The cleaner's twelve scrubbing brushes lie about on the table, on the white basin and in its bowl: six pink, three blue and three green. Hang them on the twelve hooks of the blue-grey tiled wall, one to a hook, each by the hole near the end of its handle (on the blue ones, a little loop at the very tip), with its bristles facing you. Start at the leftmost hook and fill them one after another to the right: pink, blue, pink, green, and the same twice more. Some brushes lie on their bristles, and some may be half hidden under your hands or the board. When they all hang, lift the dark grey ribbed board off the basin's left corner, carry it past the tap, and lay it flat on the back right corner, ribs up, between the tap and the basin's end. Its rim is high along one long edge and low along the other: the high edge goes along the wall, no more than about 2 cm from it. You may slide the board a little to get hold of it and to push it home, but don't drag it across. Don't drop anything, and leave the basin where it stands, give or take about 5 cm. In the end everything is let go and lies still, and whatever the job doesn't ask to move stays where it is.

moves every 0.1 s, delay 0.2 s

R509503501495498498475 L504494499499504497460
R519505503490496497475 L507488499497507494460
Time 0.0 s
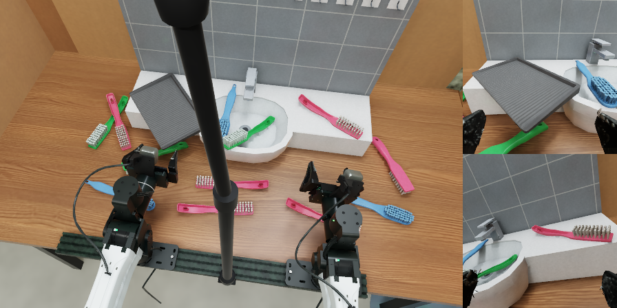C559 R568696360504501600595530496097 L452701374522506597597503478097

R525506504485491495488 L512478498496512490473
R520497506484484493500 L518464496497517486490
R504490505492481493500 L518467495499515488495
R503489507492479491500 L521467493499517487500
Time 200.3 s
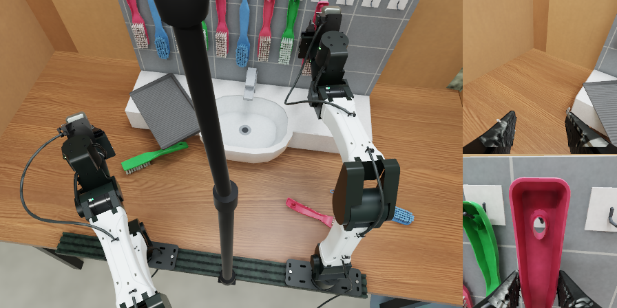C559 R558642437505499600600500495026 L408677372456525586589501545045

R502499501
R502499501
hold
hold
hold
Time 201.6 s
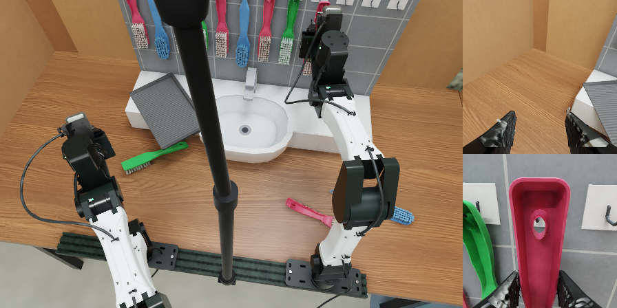C559 R560643437506500600600500494026 L408677372456525586589501545045

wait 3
R498500503
R498500505
R498499505
R499500504
R499500502
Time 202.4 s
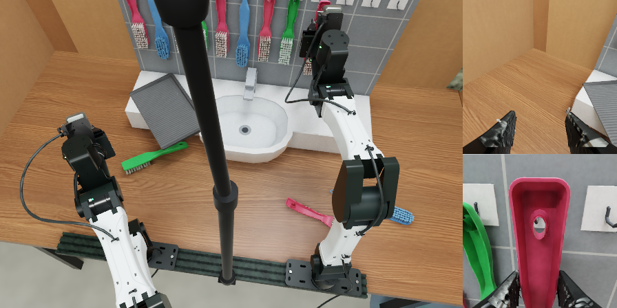C559 R560642438506500600600500494026 L408677372456525586589501545045

R499500502
R499500502
R499500502
hold
hold
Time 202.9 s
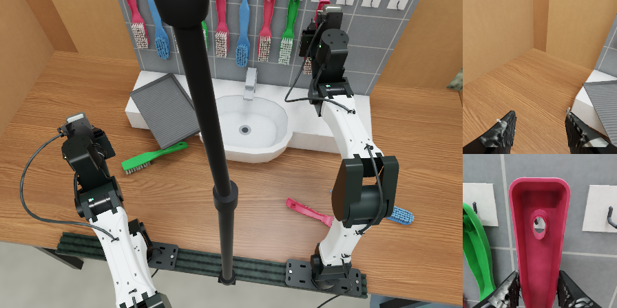C559 R560642438506500600600500494026 L408677372456525586589501545045

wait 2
R500499502500500496500
R500499503500500493500
R500500506500500493500
R500501507500500494500
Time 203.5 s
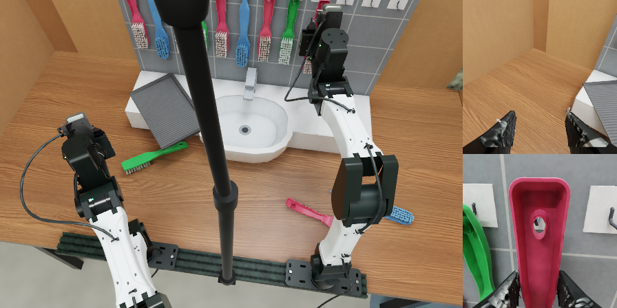C559 R560642439506500600600499494026 L408677372456525586589501545045

R499501506500500496500
R500502506500500497500
R501502506
R501501505
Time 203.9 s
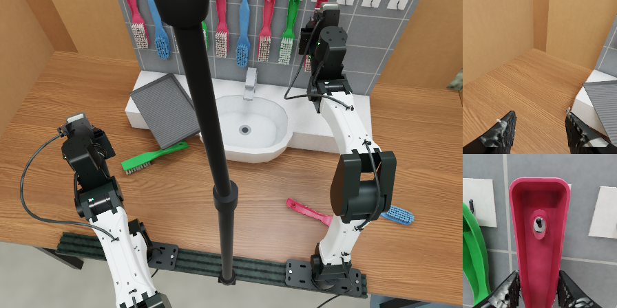C559 R559643441506500600600496494026 L408677372456525586589501545045

R501502505
R501501506500500498500
R501501505
R501501506
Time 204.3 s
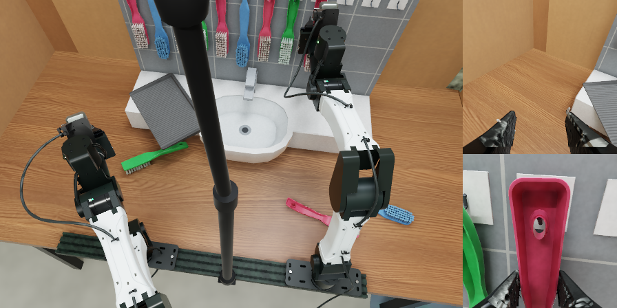C559 R560644443507500600600495493026 L408677372456525586589501545045

R502502506
R501502505
R501502503
hold
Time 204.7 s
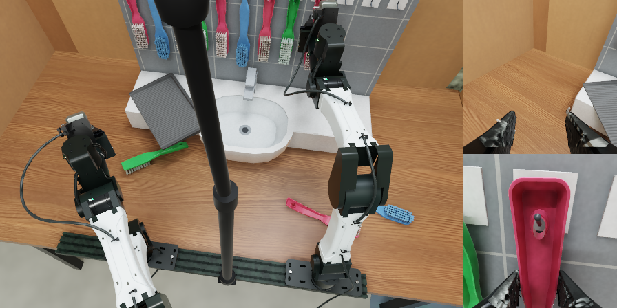C559 R560645445507500600600495493026 L408677372456525586589501545045

R500498500
R499498500
R499498500
hold
hold
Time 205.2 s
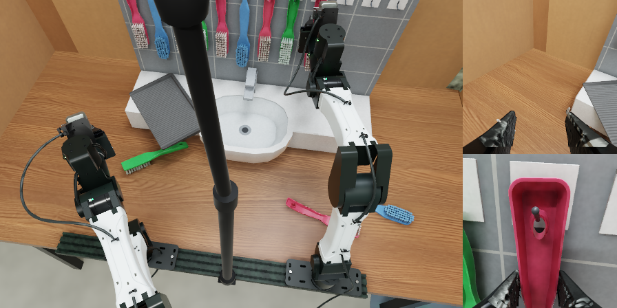C559 R560645445507501600600495493026 L408677372456525586589501545045

hold
hold
hold
R500500500499501500518
